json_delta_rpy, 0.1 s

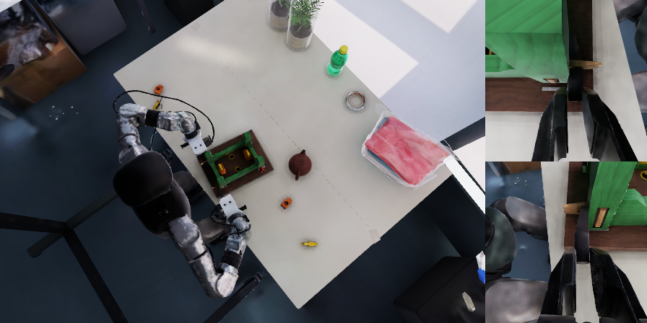R 156 -95 46, 12 81 -58, 99 -16 -2, 13. L 191 91 42, -9 -59 -80, -99 15 0, 12. Camera 107 -282 1257, 15 21 -97, 79 -61 -1

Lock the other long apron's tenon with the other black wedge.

{"right": {"position": {"x": -0.2, "y": 0.5, "z": -0.6}, "grip": 0.00}, "left": {"grip": 0.00}}
